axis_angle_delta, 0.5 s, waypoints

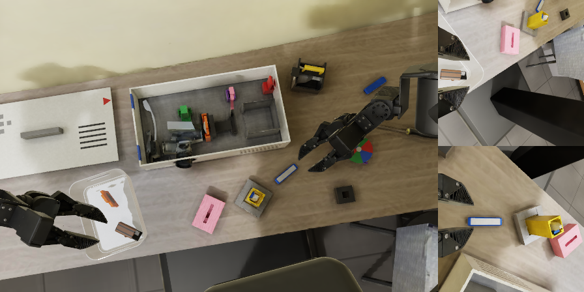R 290 -200 58, -30 52 -80, 86 51 0, 32. L 203 289 191, -33 -56 -76, -86 50 0, 38. Camera 202 34 990, 16 -3 -99, -16 -99 0

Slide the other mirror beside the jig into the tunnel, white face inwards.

right position: -1.5 3.0 -4.2; rotation: -0.22 0.05 -0.97 0.3; gripper: 3.2
left position: 0.0 0.0 0.0; rotation: 0.58 0.81 -0.06 0.1; gripper: 3.8
